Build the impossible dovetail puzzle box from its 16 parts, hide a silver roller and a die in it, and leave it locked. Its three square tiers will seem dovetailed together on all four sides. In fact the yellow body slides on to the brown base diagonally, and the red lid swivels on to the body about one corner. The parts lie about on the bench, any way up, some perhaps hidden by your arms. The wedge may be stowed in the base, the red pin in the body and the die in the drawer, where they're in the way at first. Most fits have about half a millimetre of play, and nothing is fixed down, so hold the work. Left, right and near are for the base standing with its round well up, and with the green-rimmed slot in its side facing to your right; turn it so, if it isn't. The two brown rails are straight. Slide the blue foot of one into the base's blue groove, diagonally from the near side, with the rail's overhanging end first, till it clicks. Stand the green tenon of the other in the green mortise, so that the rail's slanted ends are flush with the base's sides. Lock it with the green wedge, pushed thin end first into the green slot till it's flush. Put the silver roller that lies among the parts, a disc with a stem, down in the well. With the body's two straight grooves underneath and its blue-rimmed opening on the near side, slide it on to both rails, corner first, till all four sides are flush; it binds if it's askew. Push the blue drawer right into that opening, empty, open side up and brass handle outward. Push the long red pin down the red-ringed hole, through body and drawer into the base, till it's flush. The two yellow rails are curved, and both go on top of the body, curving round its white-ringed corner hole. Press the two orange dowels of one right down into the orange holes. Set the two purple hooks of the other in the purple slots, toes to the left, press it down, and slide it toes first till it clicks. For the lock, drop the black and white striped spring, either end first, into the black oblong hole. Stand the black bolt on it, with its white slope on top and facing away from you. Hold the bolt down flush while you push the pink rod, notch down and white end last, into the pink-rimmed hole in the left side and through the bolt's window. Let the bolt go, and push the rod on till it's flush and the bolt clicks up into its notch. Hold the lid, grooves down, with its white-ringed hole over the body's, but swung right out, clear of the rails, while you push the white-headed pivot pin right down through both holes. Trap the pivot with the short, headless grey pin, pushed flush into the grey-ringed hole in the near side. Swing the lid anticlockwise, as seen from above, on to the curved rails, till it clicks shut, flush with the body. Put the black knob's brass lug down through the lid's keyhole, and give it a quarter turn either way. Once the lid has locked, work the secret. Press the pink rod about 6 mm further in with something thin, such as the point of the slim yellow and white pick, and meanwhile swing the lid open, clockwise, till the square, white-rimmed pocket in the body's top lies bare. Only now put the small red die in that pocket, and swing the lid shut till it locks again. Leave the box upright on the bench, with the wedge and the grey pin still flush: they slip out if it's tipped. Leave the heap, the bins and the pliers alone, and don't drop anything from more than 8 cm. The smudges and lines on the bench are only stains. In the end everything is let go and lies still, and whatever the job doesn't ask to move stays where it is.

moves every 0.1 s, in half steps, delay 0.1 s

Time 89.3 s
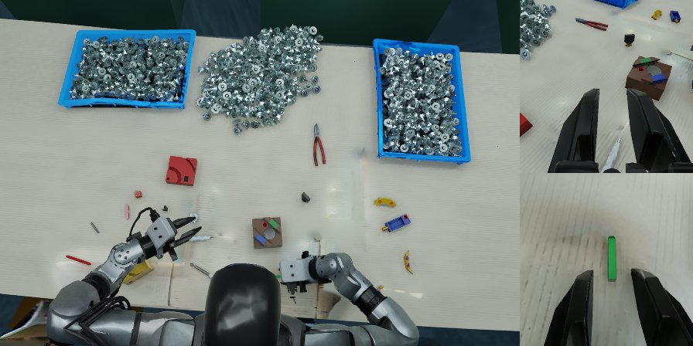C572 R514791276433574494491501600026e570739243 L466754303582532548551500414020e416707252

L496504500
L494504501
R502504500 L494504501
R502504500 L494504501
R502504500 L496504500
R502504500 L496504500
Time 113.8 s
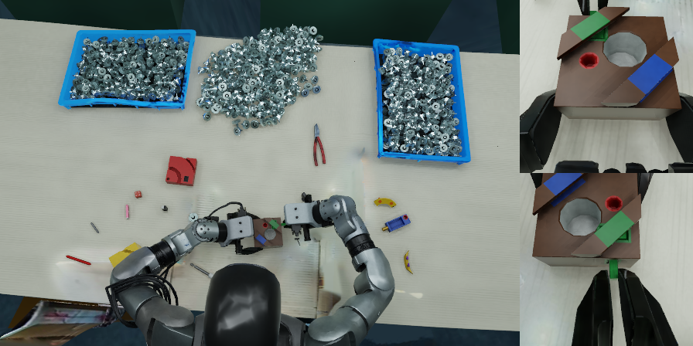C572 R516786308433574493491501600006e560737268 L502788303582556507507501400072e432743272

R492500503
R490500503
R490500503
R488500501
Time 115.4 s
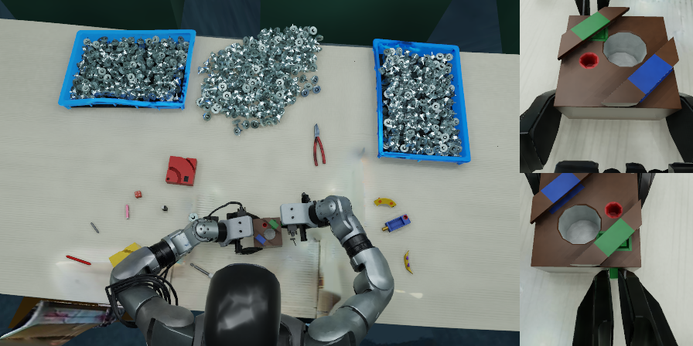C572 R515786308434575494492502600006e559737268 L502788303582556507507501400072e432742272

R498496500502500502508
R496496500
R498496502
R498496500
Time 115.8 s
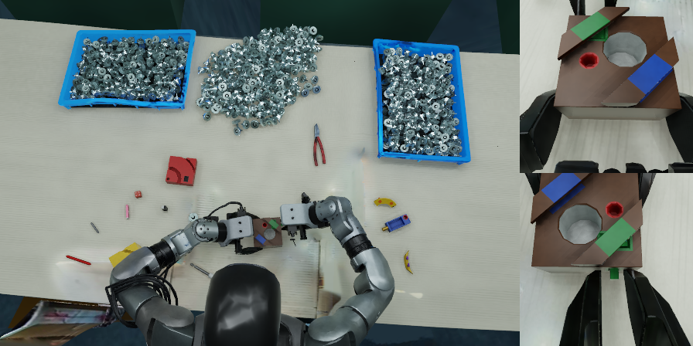C572 R515786308434575494493501600015e560737268 L502788303582556507507501400072e432742272

R508488503
R518480504
R518488504501500506500
R516500505501502506500
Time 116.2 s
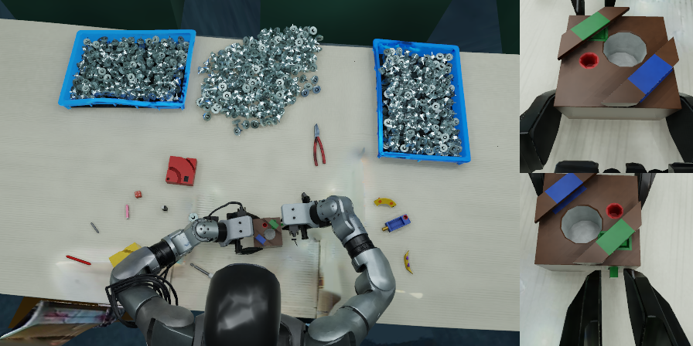C572 R516785308433574494491501600015e560736268 L502788303582556507507501400072e432742272

R510508505501502508500
R510512503499502506500
R508506501498502504485
R508502501500502502485
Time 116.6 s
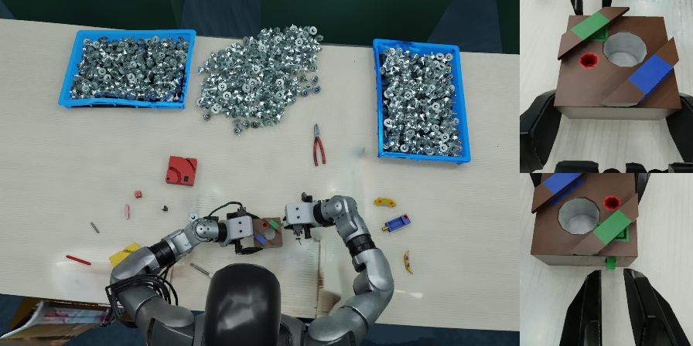C572 R517786309431572494491500600010e559737268 L502788303582556507507501400072e432742272

R506500499500502500495
R506500501
R506500501
R508500501
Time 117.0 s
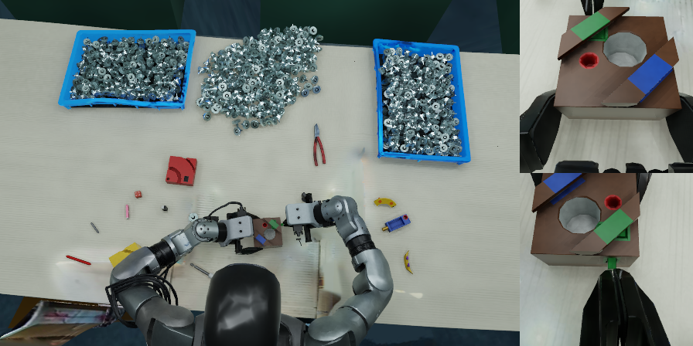C572 R517786309430572494491500600000e559737268 L502788303582556507507501400072e432742272

R508500501
R508500501
R508500501
R508500501
R506500501
R504500500
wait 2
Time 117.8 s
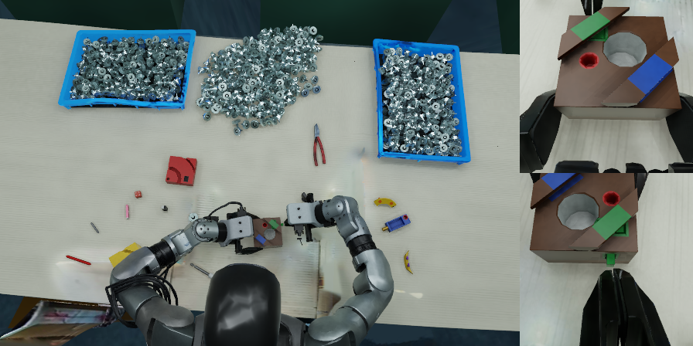C572 R517786309431572494492500600000e559737268 L502788303582556507507501400072e432742272

hold
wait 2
R498500498
R492500499
R488500499
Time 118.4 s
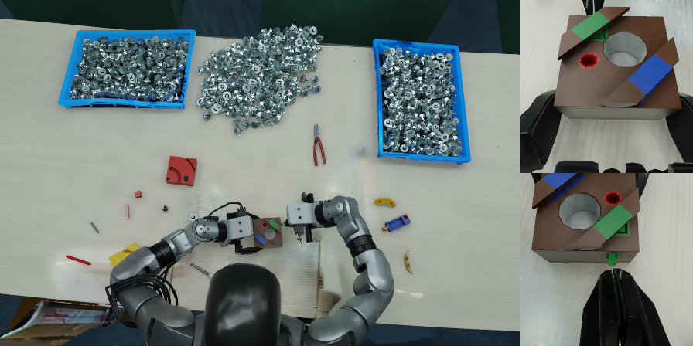C572 R517786309431572494492500600000e560737268 L502788303582556507507501400072e432742272

R490500499
R488500499
R484502497
R488502497
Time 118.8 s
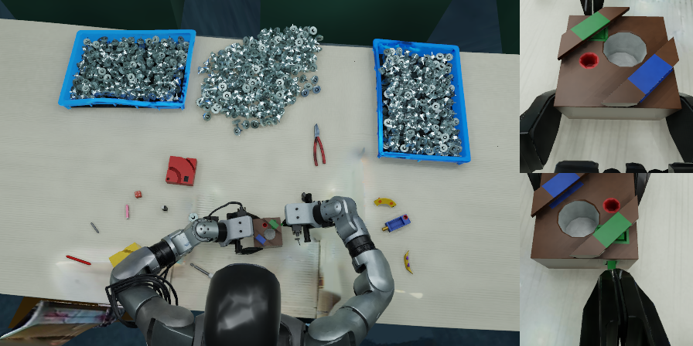C572 R516786309431572495493500600000e560737268 L502788303582556507507501400072e432742272

R490502497
R494502499
R496502498
R496502498
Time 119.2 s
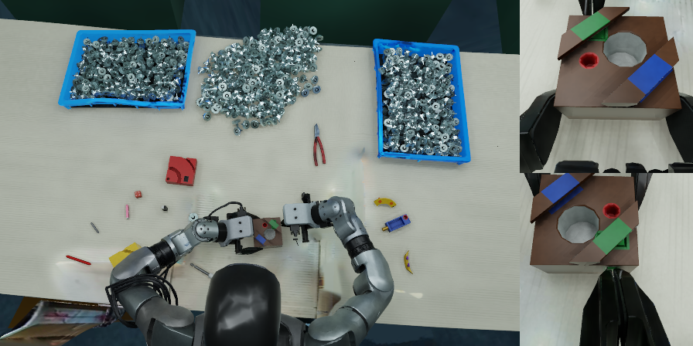C572 R515786309430572495493500600000e559737268 L502788303582556507507501400072e432742272

R496502498
R496502498
R496502498
R496502498
R496502498
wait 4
R496500500
hold
hold
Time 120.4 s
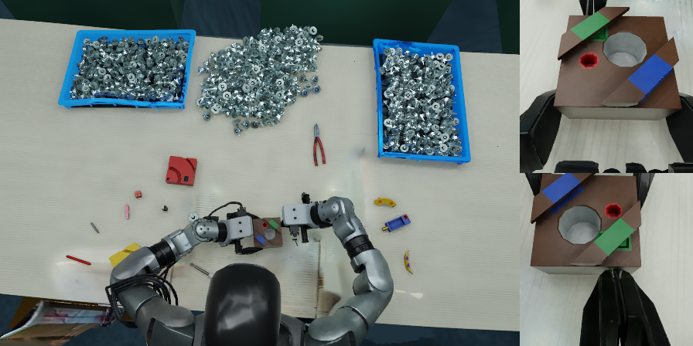C572 R515786308431572494493500600000e559737268 L502788303582556507507501400072e432742272

hold
R490498501
R488498499
R486498499
R486498499
R488496499
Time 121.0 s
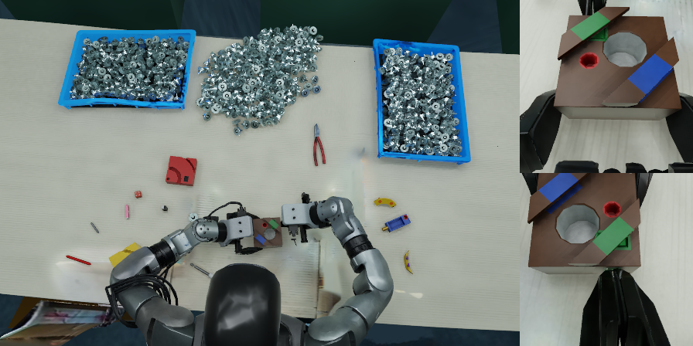C572 R515787308432573495494501600000e559737268 L502788303582557507507501400072e432742272

R488496499
R486496499
R486496497
R500500500500500500500
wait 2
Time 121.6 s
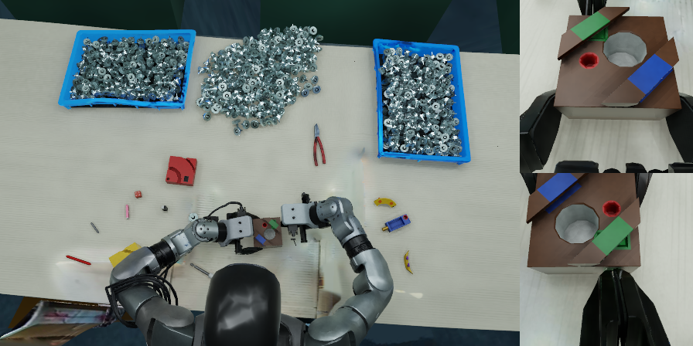C572 R515787308432573495494501600000e559737268 L502788303582557507507501400072e432742272

hold
hold
hold
hold
hold
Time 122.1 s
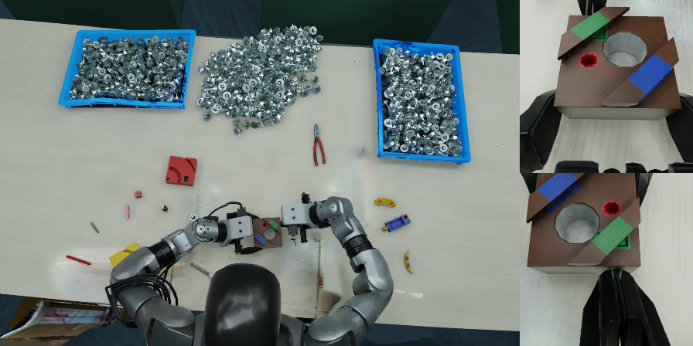C572 R515787308432573495494501600000e559737268 L502788303582557507507501400072e432742272

L500500498500500500514
L500500498500500500510
L500500498500500500509
R504500502
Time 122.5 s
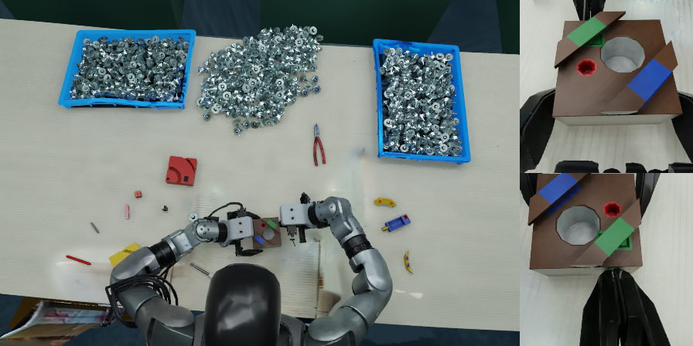C572 R513787308431573495493500600000e559738268 L502788302582556506507501400080e432742272

R506500501
R506500501
R506502501
R532486499500510502500 L478486500
R558472497501516506500 L460472499
R576440492503532512500 L448460498
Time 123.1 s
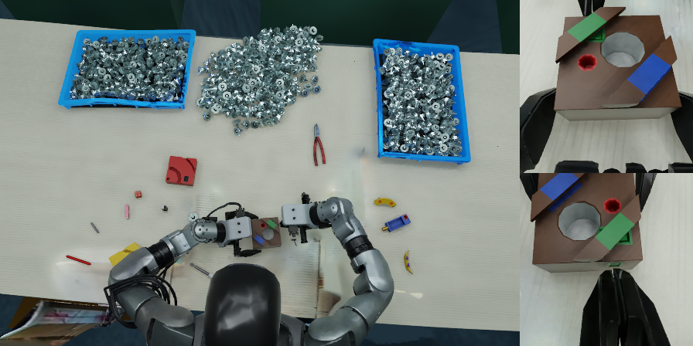C572 R516786308431572496495501600000e561737266 L499788303581558507507501400081e430741271

R575414488504542518500 L452456498
R571394480505546516500 L438464507498500504500
R556386475505540516500 L425470516499498514500
R543382462505534510500 L408482528498498526500
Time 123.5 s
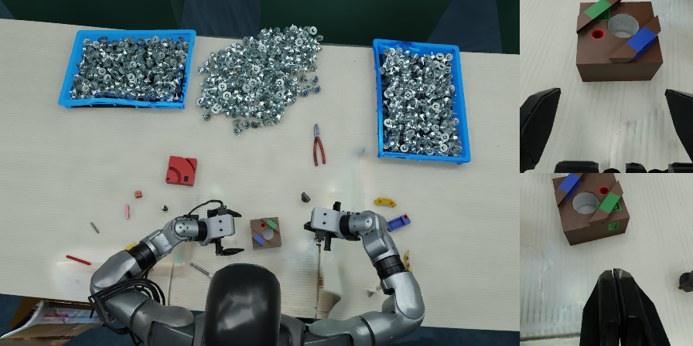C572 R530773304427567513518501598000e572728254 L488782303580560507508501400081e424734268

R532382455502528506500 L399488537497496532500
R516418473502516504500 L391494541497494536460
R498452496504506504500 L381496544497494538460
R495480510506502503500 L393498539497494534466
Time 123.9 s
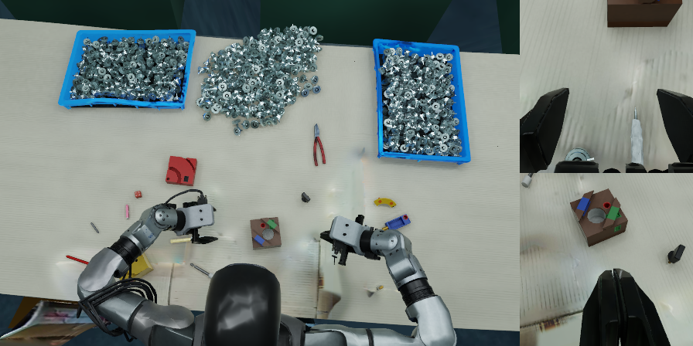C572 R535758297427565523532502595000e577712242 L472780308567574507508501400058e421727268

R506496505 L405500534497494530486e500494502
R510500503 L428500524498494522495e500500500
R512500503 L446496523502496518500
R512500503 L467494517501496510500
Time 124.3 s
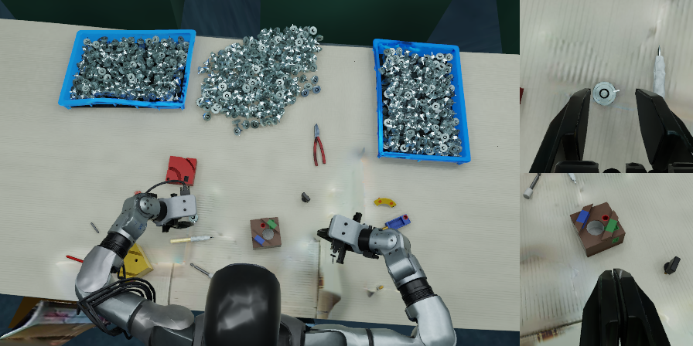C572 R534756297426563524532501595000e577712242 L458780313554584506509501400034e421725268

R512500503 L477496514501498508500
R512502503 L487496511
R512502503 L491496509
R510502501 L494498504
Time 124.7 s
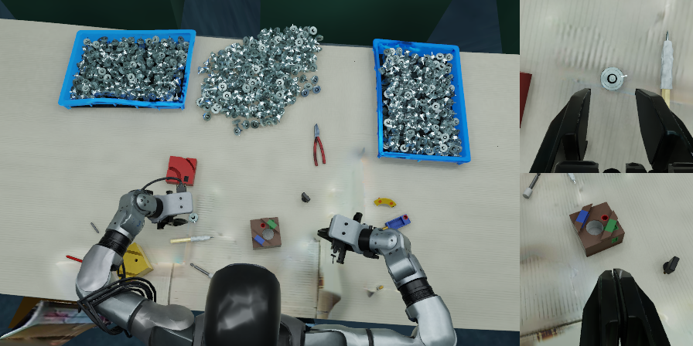C572 R534756298426563525532500595000e577711242 L455780314551586506509501400034e421725268

R510502501 L494496504
R508502501 L495496506
R508502503 L493498507
R508502501 L493496507
